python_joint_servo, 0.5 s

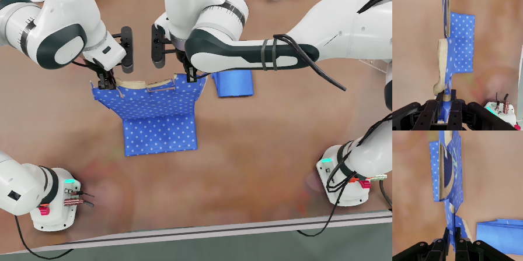R joints 22 12 43 -100 -1 105 -24, 261 -1 323, -12 -1 -99, 99 -1 -12, 12. L joints -40 -25 -6 -136 -9 104 46, 250 234 342, -14 0 -99, -99 -2 14, 11. Camera -153 14 1202, 27 -2 -96, -8 -100 -1
right.servo_j([0.383, 0.214, 0.743, -1.745, -0.024, 1.840, -0.422])
right.gripper.move(0.012)
left.servo_j([-0.704, -0.442, -0.101, -2.376, -0.152, 1.810, 0.810])
left.gripper.move(0.011)

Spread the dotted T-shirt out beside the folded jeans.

right.servo_j([0.400, 0.573, 0.656, -1.489, -0.061, 1.779, -0.550])
right.gripper.move(0.000)
left.servo_j([-0.650, -0.073, 0.016, -2.216, -0.180, 1.867, 1.001])
left.gripper.move(0.000)
